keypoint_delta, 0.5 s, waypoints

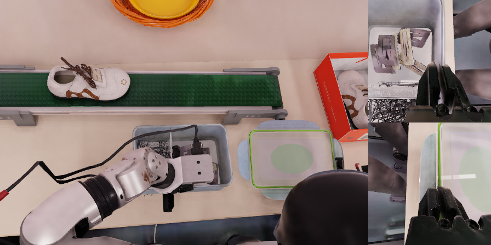R 370 800 214, -71 70 10, -5 -19 98, 2. L 104 760 199, 57 82 3, 8 -1 -100, 2. Camera 852, 11 91 40, 99 -12 0

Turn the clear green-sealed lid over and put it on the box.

R512484484489473566489461551 L501500499498500506499500497
